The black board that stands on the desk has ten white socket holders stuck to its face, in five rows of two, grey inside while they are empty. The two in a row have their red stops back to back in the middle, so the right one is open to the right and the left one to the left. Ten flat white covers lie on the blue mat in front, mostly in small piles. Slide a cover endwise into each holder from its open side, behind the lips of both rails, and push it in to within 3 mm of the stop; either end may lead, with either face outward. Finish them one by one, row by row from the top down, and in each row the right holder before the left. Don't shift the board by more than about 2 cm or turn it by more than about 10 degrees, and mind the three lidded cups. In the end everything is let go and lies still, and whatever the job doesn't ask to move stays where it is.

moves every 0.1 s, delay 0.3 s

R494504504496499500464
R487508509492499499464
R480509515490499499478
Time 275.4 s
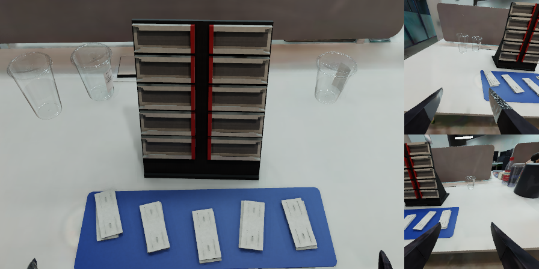C550 R576646317498516599600509501088 L420647317498523597600495503088

R478507519489499499500
R482504517492500499500
R481505517491500500500
R478510519488499500500
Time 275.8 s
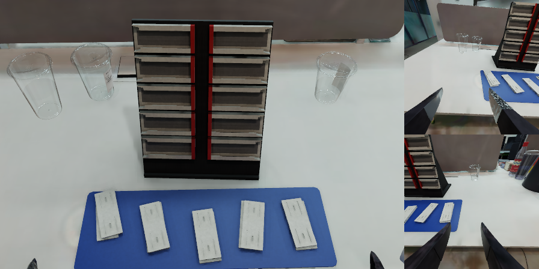C550 R570652320495532595600507503052 L420647317498523597600495503088

R481508516490499500500
R480510516490499500500
R477514518487499499500
R480513515489499499500
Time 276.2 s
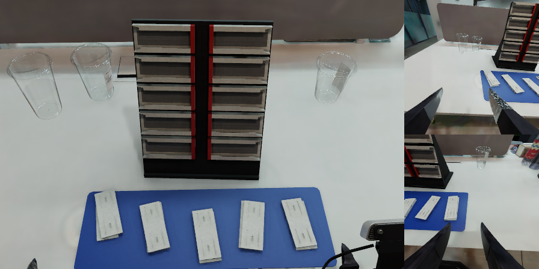C550 R561658326493548587600504505052 L420647317498523597600495503088

R483513512489499499500
R484515511488499499500
R484514510488498499500
R489510506492499500500
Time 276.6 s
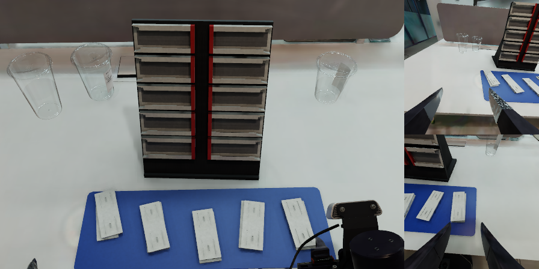C550 R553664331492561579600503507052 L420647317498523597600495503088

R493509503491498500500
R494510502490498499500
R495511501489498499500
R496510500491498499500
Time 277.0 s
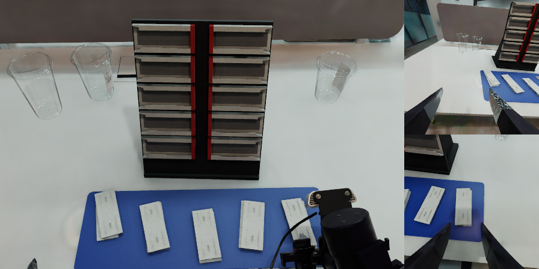C550 R548669335492571570600502509052 L420647317498523597600495503088

R498506499494499500500
R499505499494499500500
R500506499492499499500
R500508498491498499500
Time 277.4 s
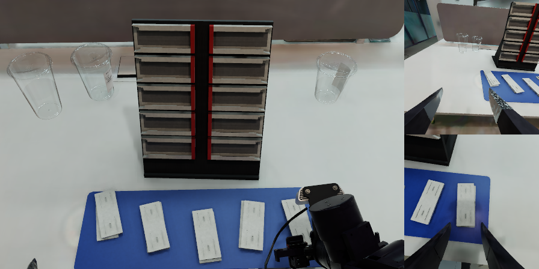C550 R547672335492579561599502510052 L420647317498523597600495503088

R500508497492498499500
R500504498495498499500
hold
hold
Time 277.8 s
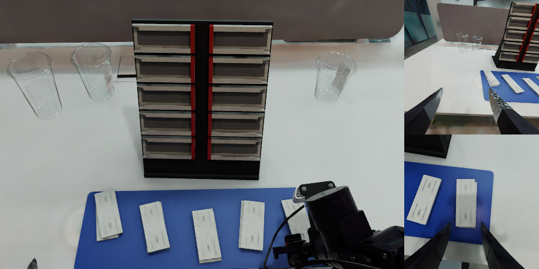C550 R546675335492584553599503511052 L420647317498523597600495503088

hold
hold
R499503502
R498506504
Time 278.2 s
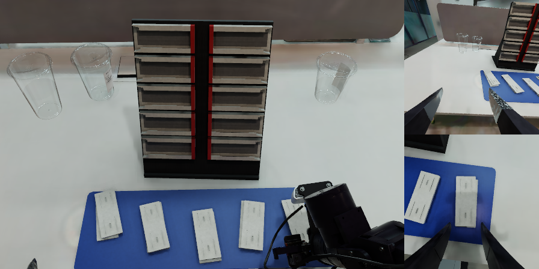C550 R546676335492586551599502512052 L420647317498523597600495503088

R498506504
R498504503
R499502502
hold
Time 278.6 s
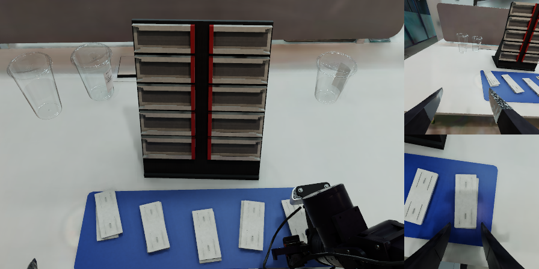C550 R546677335492587549599502512052 L420647317498523597600495503088

hold
hold
hold
hold
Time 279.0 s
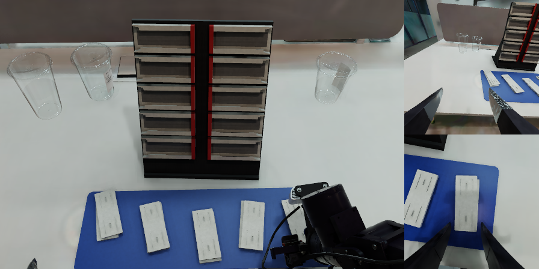C550 R546678336492586550599502512052 L420647317498523597600495503088

R500500500500500500475
R500500500500500500475
R500500500500500500487
R500500500500500500489
R500500500500500500489
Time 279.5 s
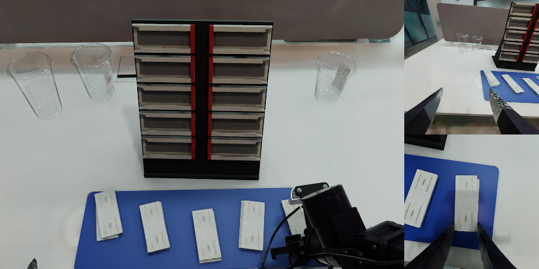C550 R546678336492586550599502512039 L420647317498523597600495503088

R500500500500500500489
R500498500
R500497500
R500492500503497498490
R500486500506494495490
R501479504510490492490
R503475508513488490490
R505470516514487489490
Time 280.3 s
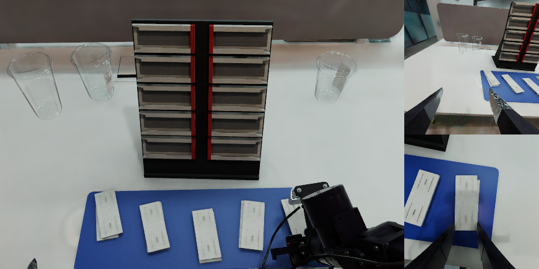C550 R546677336492585551599501515038 L420647317498523597600495503088

R507468522514486488490
R509465527515486488490
R509463530515486488490
R508462530515486489490
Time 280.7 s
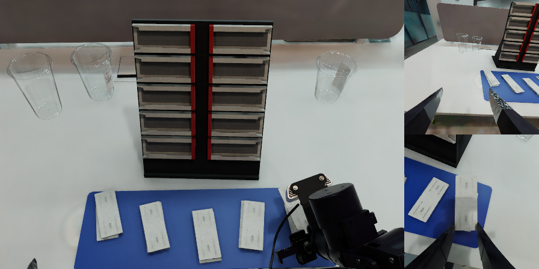C550 R547668339491578562595487529038 L420647317498523597600495503088

R506462529515485489490
R506462529515485489490
R506462530515485489490
R506461530515485490490
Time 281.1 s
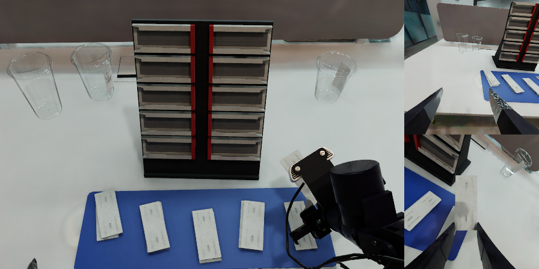C550 R550656350490568573585469541038 L420647317498523597600495503088

R505462529515485489490
R505463528515485489490
R505463528515485489490
R504463529515485489490
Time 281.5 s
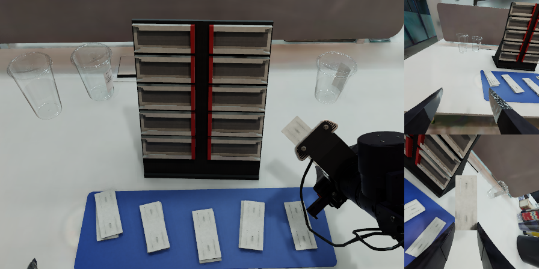C550 R553642362483556581572450549038 L420647317498523597600495503088

R503463529515485489490
R502465530515485490490
R500465531515485490490
R498466532515485489490
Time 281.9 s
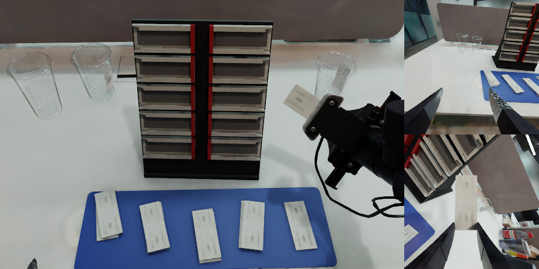C550 R555630373474544586555433550038 L420647317498523597600495503088

R497467532515485489490
R497469532515485489490
R496469532515485489490
R496479519510490493490
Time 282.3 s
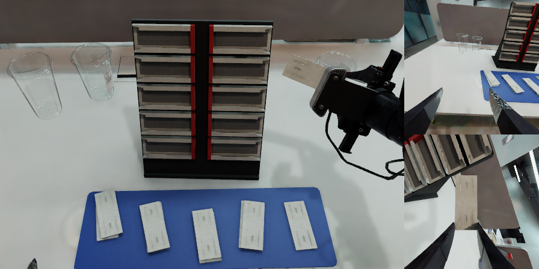C550 R555619385463533587537419546038 L420647317498523597600495503088

R497489506504495497490
R498494500
R499496500
R499496500
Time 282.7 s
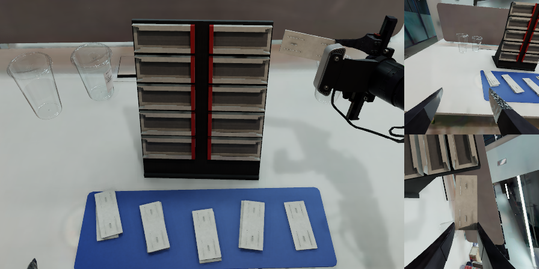C550 R553611395453525585522410538038 L420647317498523597600495503088

R499496500
R499496500
R500498500
hold
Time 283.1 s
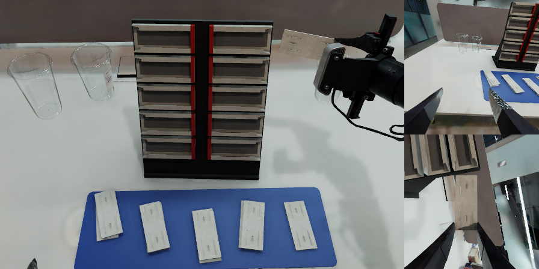C550 R553610395453525585521410538038 L420647317498523597600495503088

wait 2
R499499500 L502501502499500500500
R498499499501501500490 L504502503498499500500
R497499499 L508502507496498500464
R496499499502502500490 L510502511495497499464
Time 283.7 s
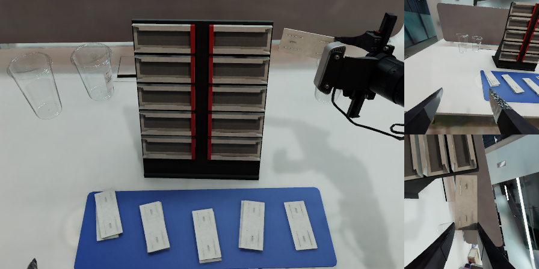C550 R553610395452525584521410538038 L421647317498524597600495503088

R497498499 L513500515495496499478
R497497499502502499490 L515499518494495499495
R496496500 L516500519494495498500
R493497500 L516501519494495498500
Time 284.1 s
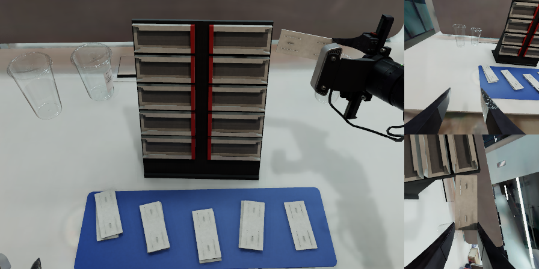C550 R552610395453524585521410537038 L425651320498533594600495504055

R493498500 L516503518493495498500
R494498501 L516504517492495498500
R496498501 L517506517491495498500
R497498502 L517508516491495499500
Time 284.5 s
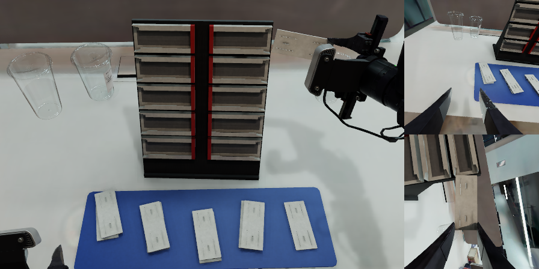C550 R550610395454524585520409537038 L431654327495545589600495508053

R498498502 L516511514490495500500
R499499501 L515511514490495500500
R499501500 L515512514490495500500
R500502500 L515512514489496500500
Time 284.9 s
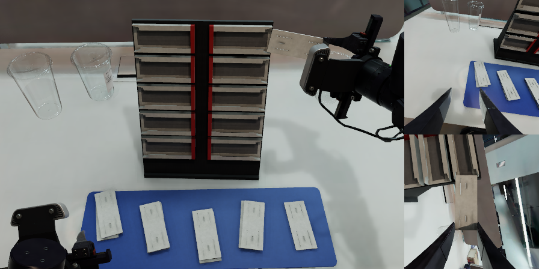C550 R548610395454524586520409536038 L438658334492556583599494514053

R500504500 L515513512489496500500
R500505499 L515513511489496499500
R499503500 L513514508489497499500
R499502500 L511513507489497499500
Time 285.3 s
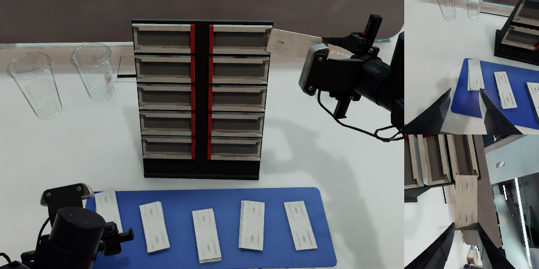C550 R548610395454523586520409536038 L445663340489566574598496519053

R498501500 L507514503488497500500
R498501501 L505514501488497500500
R498499502500499497490 L501513498488497500500
R498496502499498494490 L499512497489497500500
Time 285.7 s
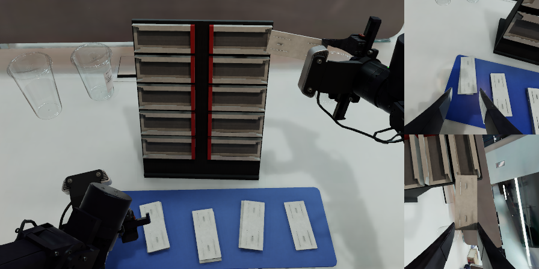C550 R548610395454523586520409535038 L450668344487576564597496523053

R498497501499498494490 L498508496492497500500
R498498501499498494490 L498506496494498500500
R498498501499497493490 L498506497494498501500
R499498501500498494490 L498505497495499501500
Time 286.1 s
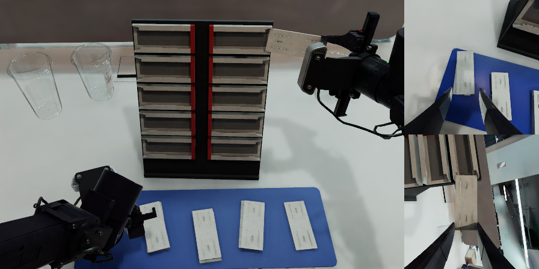C550 R547609396454525585517408536038 L451673345487584553596498527053

R499498501499498494490 L498503497
R499497502499497493490 L498500498
R499498501499498495490 L498500498
L498500498
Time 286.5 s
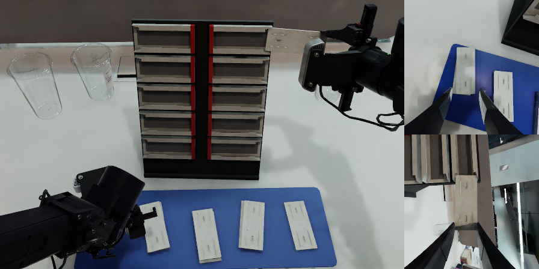C550 R547607396454528584509407536038 L451675344486587548596499529053

R499502500 L498500498
hold
hold
hold
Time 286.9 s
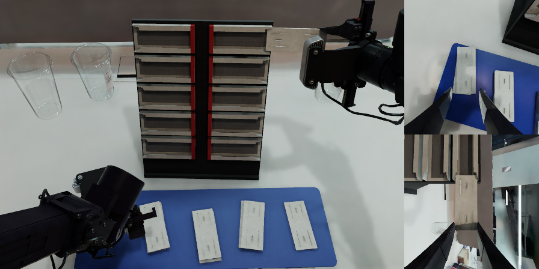C550 R547606397454531583504407537038 L451675344486587547596500529053

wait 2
R497500500500499500490 L501504501
R495500501501498501490 L501508501
R493500501 L501509501
R493499501 L500508500
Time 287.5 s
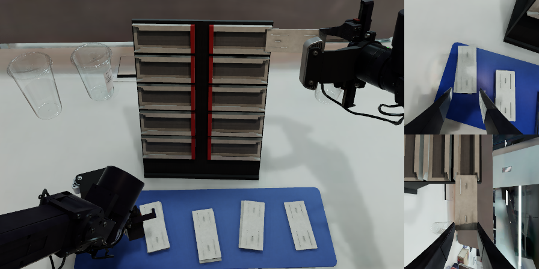C550 R547607397454531583504407537038 L451675343486587547596500529053

R491499501 L500505501
R490500502 L500503501
R487500502 L500502500
R488500501 L500502500
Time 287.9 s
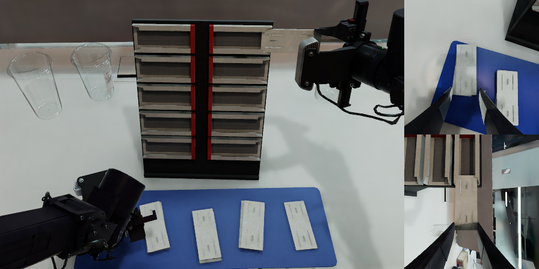C550 R544607397452531582503407537038 L451677344486587547596500529053

R488500501 L500502500
R486500502 L500502500
R486500502500500501490 L500502500501500500475
R487500501 L500501500501500500475
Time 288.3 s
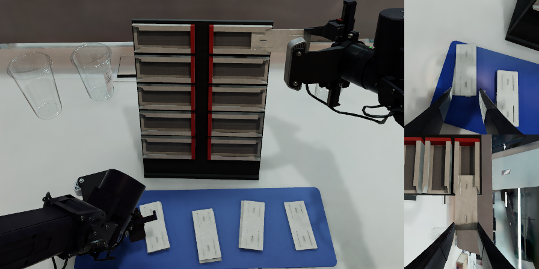C550 R540607397452530582503407536038 L451677344486587547596500529053

R488500501 L500499500500500500486
R487500502 L500497500500500500490
R489500501 L500492500502503503490
R491500501 L500488501505507505490
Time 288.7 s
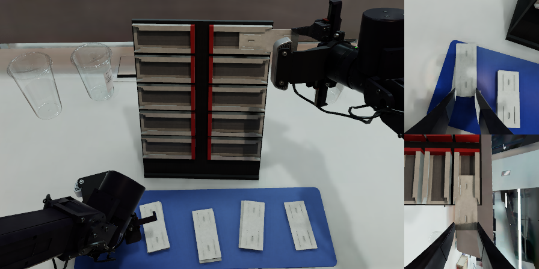C550 R534607398451530582504407536038 L451678344486587547596500529038

R492500501 L499482503508513508490
R492500501 L499478505510516510490
R496500501499500500514 L497473511512517512490
R499500501499500500514 L495472516512517512490
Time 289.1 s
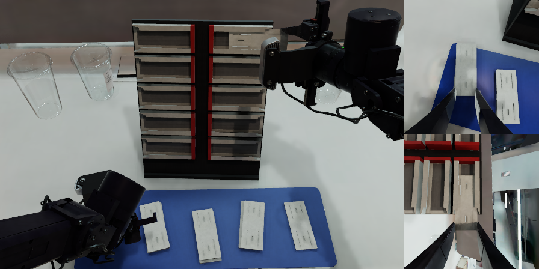C550 R530607398451530582503407536038 L451675344485585551597503524038

R510501500500500500510 L492470521512517512490
R519502500 L491469524512518512490
R521501501 L491468524512518512490
R520495502 L493468524511519511490
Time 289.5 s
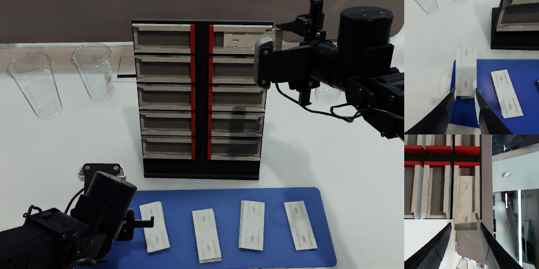C550 R528607398451531581503407537051 L450666348486576564599515504038

R512495501501501500471 L494469524511519511490
R502496500501500500471 L495468524511519511490
R496497499501500500484 L496467524512519511490
R492497500 L496465525513519511490
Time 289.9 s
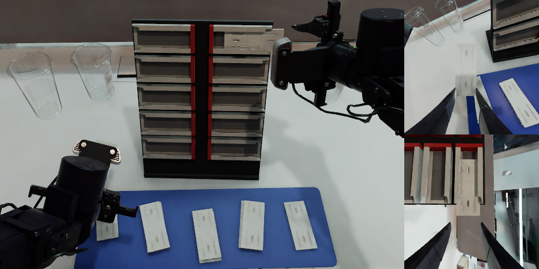C550 R536608399451531582503407537045 L445654357490565576594531487038

R491497500 L496464525513520511490
R492498501 L496463524513520511490
R492499502 L496463524513520511490
R492498502 L497463524513520511490
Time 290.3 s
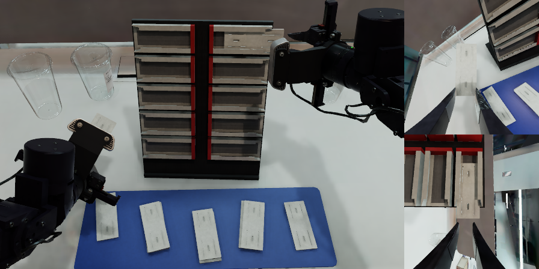C550 R534608399450531581503407537023 L442644365498554584584547472038

R493497502 L498465524513520511490
R495498502 L499467523512520511490
R496499502 L501468524512520511490
R496498502 L502468525513520511490
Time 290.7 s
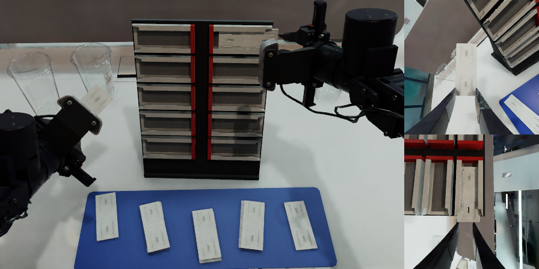C550 R530608399450531581502407537023 L439631374510543590568562462038

R497497502 L505471525512520511490
R498498502 L507471526513520511490
R498499501 L510475524512518510490
R498499500 L509481520509516509490
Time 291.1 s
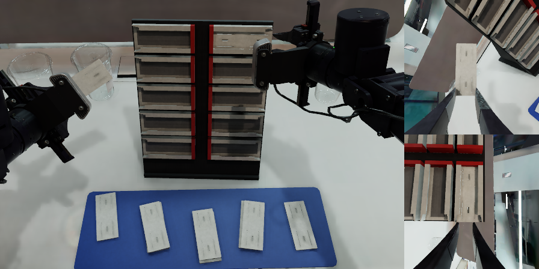C550 R528608399451531581502407537023 L438621384524535591549576458038

R498499500 L509484516508514507490
R498499500 L506489508505509504490
R498498500 L506490506504508503490
R498498500 L506489507504508503490
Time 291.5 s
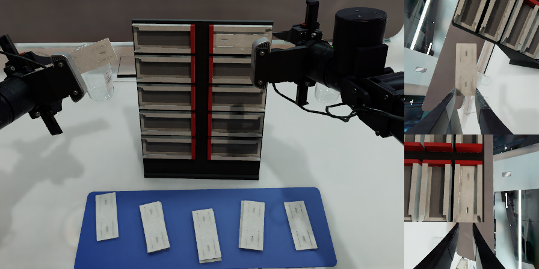C550 R528608399452531582503407537023 L440613393538528588531586460038

R498499500 L506490508505507503490
R498499500 L505492506504506503490
R499499500 L505491505504506503490
L505490504504506502490
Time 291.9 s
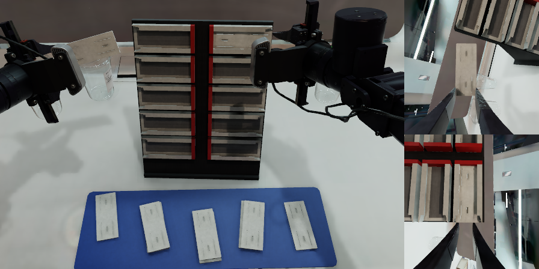C550 R528608399452531582503407537023 L441611396543526586524589461038

L505491504503506502490
L505492504503506502490
L504494501502505501490
L503496499501504500490
